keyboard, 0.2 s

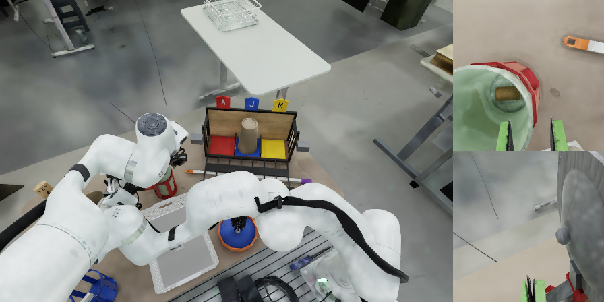R -336 776 480, 4 35 94, 100 0 -4, 0. L -208 760 496, -11 95 29, 99 6 15, 30. Camera 943, 0 80 60, 100 0 0

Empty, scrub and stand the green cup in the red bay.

L> a2 f19 w6
